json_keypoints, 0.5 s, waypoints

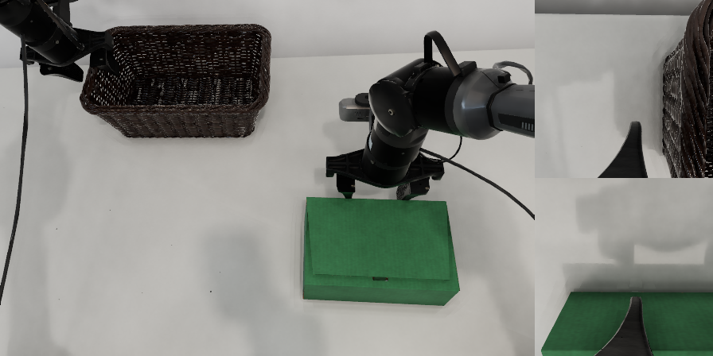R 306 -117 57, 0 0 -100, -8 -100 0, 64. L 532 310 95, 27 -20 -94, -4 -98 19, 60. Camera 6 11 625, 50 4 -86, -1 -100 -5
{"right": {"points": [305.4, -116.5, 177.3, 309.0, -74.6, 57.3, 302.5, -158.8, 57.4]}, "left": {"points": [499.2, 333.8, 207.7, 530.2, 271.3, 102.3, 533.2, 349.3, 86.9]}}

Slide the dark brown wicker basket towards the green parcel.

{"right": {"points": [281.4, -114.9, 177.9, 284.8, -73.1, 57.9, 278.1, -156.8, 57.9]}, "left": {"points": [499.1, 333.6, 205.4, 530.9, 280.0, 98.4, 533.0, 340.0, 86.4]}}
